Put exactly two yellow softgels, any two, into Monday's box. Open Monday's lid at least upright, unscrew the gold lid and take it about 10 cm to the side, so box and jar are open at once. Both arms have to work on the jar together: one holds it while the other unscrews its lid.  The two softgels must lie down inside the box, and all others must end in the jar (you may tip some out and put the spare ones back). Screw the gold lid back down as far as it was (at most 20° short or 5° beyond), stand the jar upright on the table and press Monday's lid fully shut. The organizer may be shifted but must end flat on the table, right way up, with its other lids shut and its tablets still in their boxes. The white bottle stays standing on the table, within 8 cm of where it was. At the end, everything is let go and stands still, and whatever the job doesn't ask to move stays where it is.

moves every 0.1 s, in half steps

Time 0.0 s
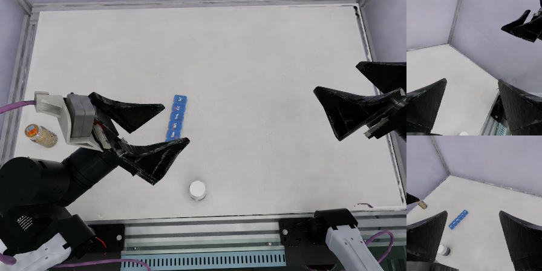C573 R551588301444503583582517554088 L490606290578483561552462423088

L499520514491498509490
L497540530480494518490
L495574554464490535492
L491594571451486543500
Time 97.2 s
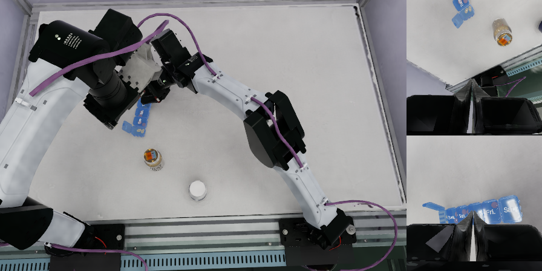C573 R456690336418558495528548583000 L452646302499600505582503443000

R511518495499500494500 L486480555510386481500
R511518495499500494500 L487482553510386481500
R511518495499500494500 L485482551512388481500
R511518495499500494500 L485480549512388481500
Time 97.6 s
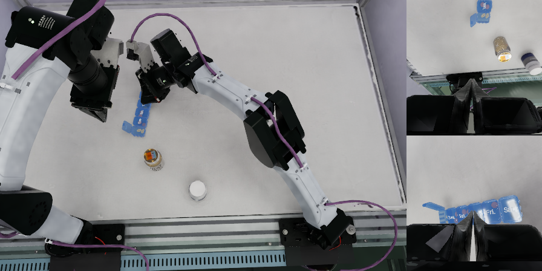C573 R456690336418558495528548583000 L447647306499600505600501493000

R511518495499500494500 L485478551512388481500
R511516495499500494500 L485480553516386482500
R511516495499500494500 L483480553518386482500
R511518495499500494500 L481486550520386482500
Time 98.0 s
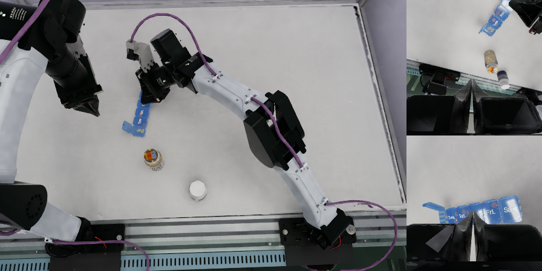C573 R456690336418558495528548583000 L441647310499600504590499544000

R511516495499500494500 L479492550520386480500
R511516495499500494500 L481526546522394482500
R511518495499500494500 L483554549526400484500
R511516495499500494500 L495596546527430487500
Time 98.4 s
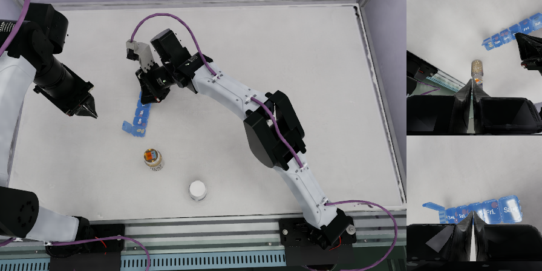C573 R456690336418558495528548583000 L437656309499600502559499581000

R511518495499500494500 L503620553529456491500
R511516495499500494500 L506620563533476493500
R511518495499500494500 L507610571535486493500
R511518495499500494500 L506576577537490494500
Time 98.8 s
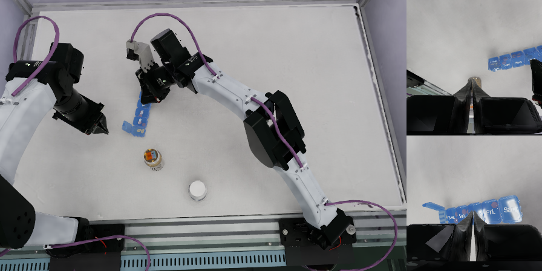C573 R456690336418558495528548583000 L437678307500600500549500587000

R511516495499500494500 L507552575537492494500
R511516495499500494500 L507520571533494495500
R511516495499500494500 L506504561527494495500
R511518495499500494500 L505492553523496494500
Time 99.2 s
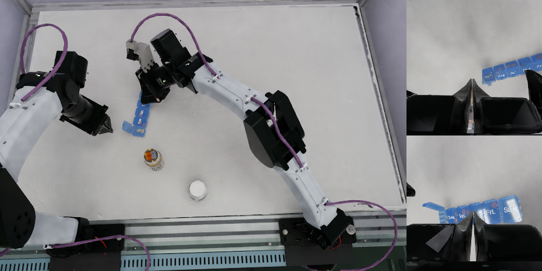C573 R456690336418558495528548583000 L437684311500600508548493588000

R511518495499500494500 L506490545519496496500
R511518495499500494500 L504490539517496496500
R511516495499500494500 L505490535515496495500
R511518495499500494500 L505490531513496495500
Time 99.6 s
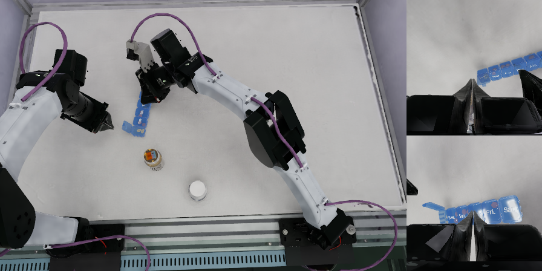C573 R456690336418558495528548583000 L437684313501599512547489588000

R511516495499500494500 L504492524508498497500
R511518495499500494500 L500492516506498499500
R511516495499500494500 L499492512
R511518495499500494500 L499492508
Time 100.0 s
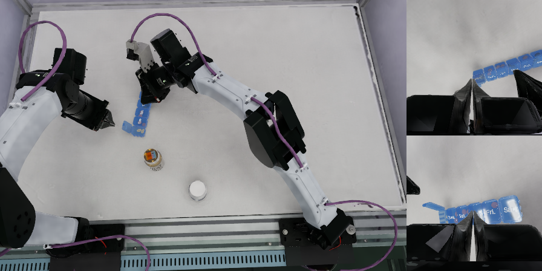C573 R456690336418558495528548583000 L438684315502599514546486588000

R511516495499500494500 L499492506
R511518495499500494500 L499492506
R511518495499500494500 L499494506
R511518495499500494500 L500496504
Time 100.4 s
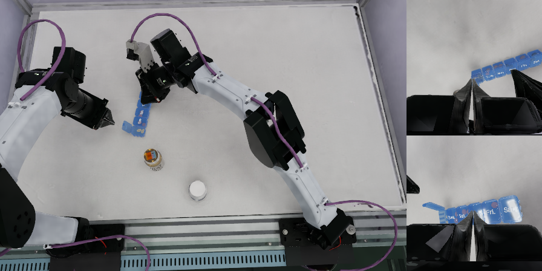C573 R455690336418558495528548583000 L438683316502599516546485588000

R511518495499500494500
R511516495499500494500
R511518495499500494500
R511518495499500494500 L502518498
R511516495499500494500 L504534500
R511518495499500494500 L508542501
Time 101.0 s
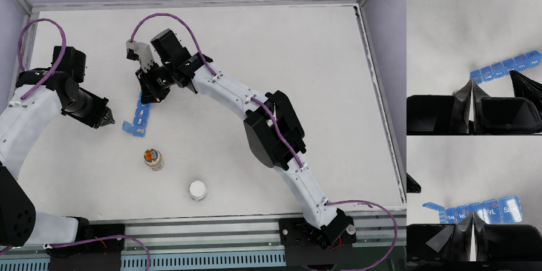C573 R455690336418558495528548583000 L438684317502599516546484588000

R511518495499500494500 L514550497
R511518495499500494500 L525540486
R511516495499500494500 L534526481
R511518495499500494500 L540512480
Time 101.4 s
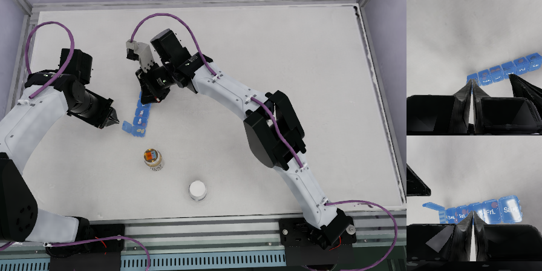C573 R455690336418558495528548583000 L440687318502599517545484588000

R511518495499500494500 L540508480
R511516495499500494500 L538508478
R511518495499500494500 L538508478
R511518495499500494500 L538512478
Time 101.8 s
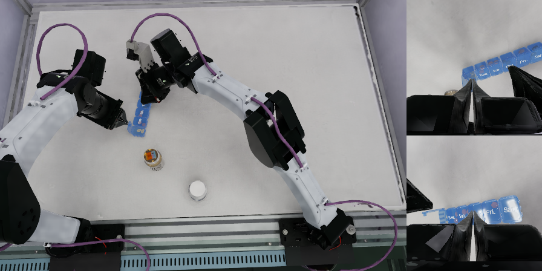C573 R455690336418558495528548583000 L447687317504599517546484587000

R511516495499500494500 L538514478
R511518495499500494500 L534520477
R511516495499500494500 L530526479
R511516495499500494500 L522532480
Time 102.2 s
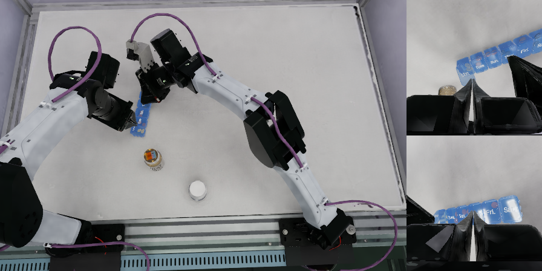C573 R455690336418558495528548583000 L453687317505598517546483587000

R511516495499500494500 L516540480497498506500
R511518495499500494500 L508544481495498506500
R511518495499500494500 L504546480495498506500
R511518495499500494500 L500544482495498506500
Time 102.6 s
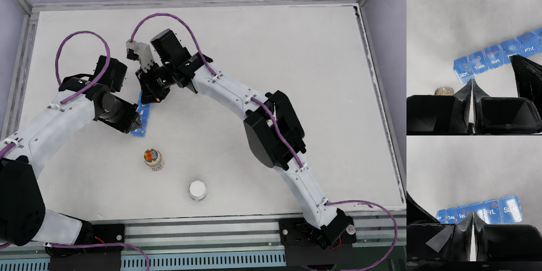C573 R455690336418558495528548583000 L456690316505598517545483588000

R511518495499500494500 L498542482495500506500
R511518495499500494500 L496534483495500506500
R511516495499500494500 L496530481497502506500
R511518495499500494500 L496524481497502506500
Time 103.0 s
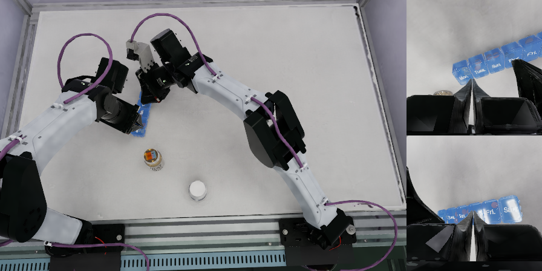C573 R455690336418558495528548583000 L456692317505598517544483588000

R511516495499500494500 L496522479495502508500
R511518495499500494500 L496520479495502508500
R511518495499500494500 L496520479495502508500
R511518495499500494500 L494518481495500506500
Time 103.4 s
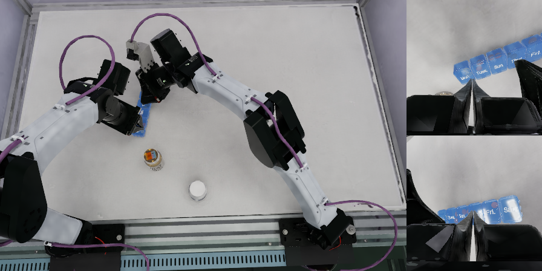C573 R455690336418558495528548583000 L456693316504598517545483588000

R511518495499500494500 L493514485
R511518495499500494500 L493514485
R511518495499500494500 L493500485
R511518495499500494500 L493484485
R511502495499500494500 L493466485
R511488495499500494500 L493448487
R511470495499500494500 L495416489498502504530
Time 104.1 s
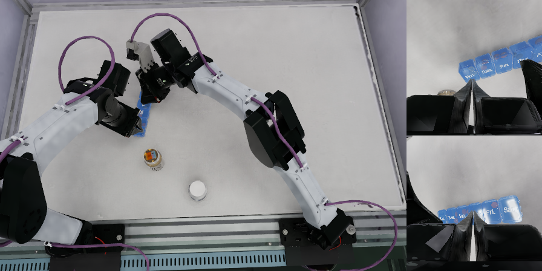C573 R456690336419558495528548583000 L455692313502599513545487589002

R511450495499500494500 L498384500504502502530
R508420497501500494530 L501376508508502499526
R504388498502498500530 L500386502506502501500
R498376502506498505526 L497426492
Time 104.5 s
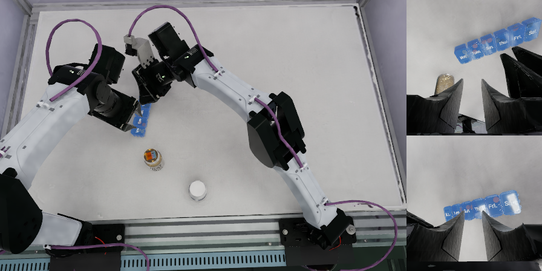C573 R457683336421561495532547582029 L456678316502599516545485588030

R498386498504496504500 L497456488
R503424494 L497472488
R503452492 L498472496
R503488490 L500472500
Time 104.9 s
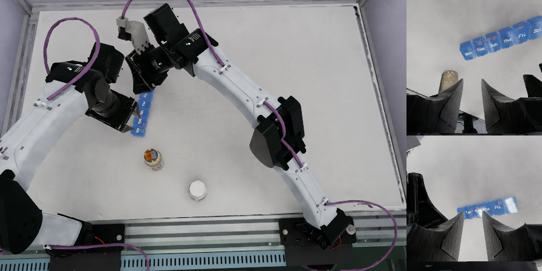C573 R456671336420560497531546583030 L455677314501599513545488589030

R505504490 L502472504506502499500
R500500496 L501472506506502499500
R496496498 L501476506506502499500
R496496500 L502486504
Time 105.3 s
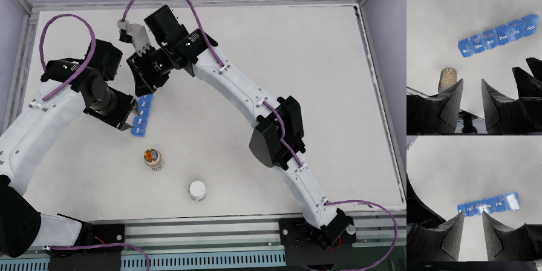C573 R457672336421562495532547583030 L455674314502599515545486588030

R496492500
R496490500
R496488500
R496490498
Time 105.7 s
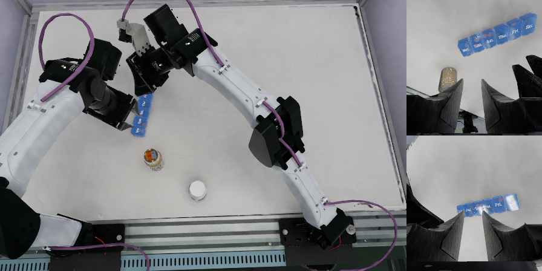C573 R457672336421561496531546583030 L455673314502599515545485588030

R498494498
hold
hold
hold
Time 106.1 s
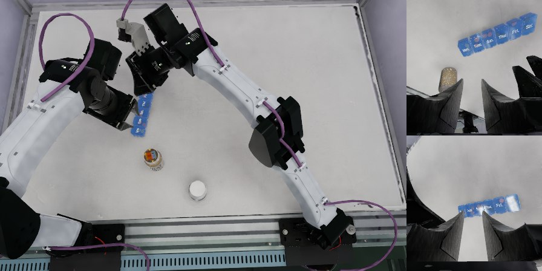C573 R457671336420560495530547583030 L455673314502599515546485588030

hold
hold
hold
hold
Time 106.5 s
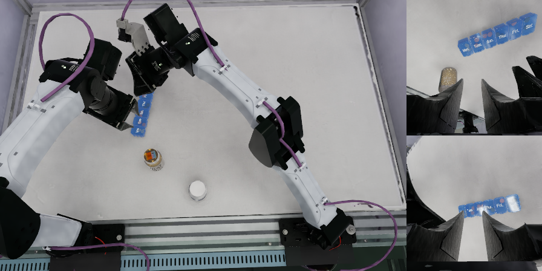C573 R457671335420560494530547583030 L455673314502599515546485588030

hold
hold
hold
hold
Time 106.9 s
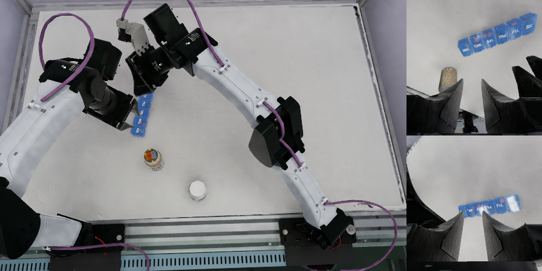C573 R457671335420560494530547583030 L455673314502599515546485588030

hold
hold
hold
hold
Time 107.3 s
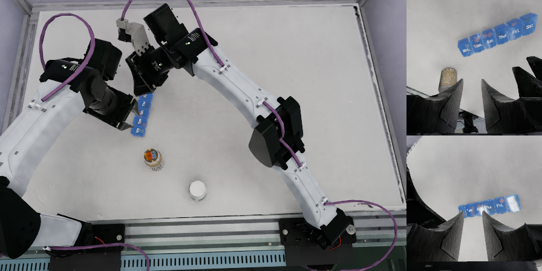C573 R457671335420560494530547583030 L455673314502599515546486588030

done
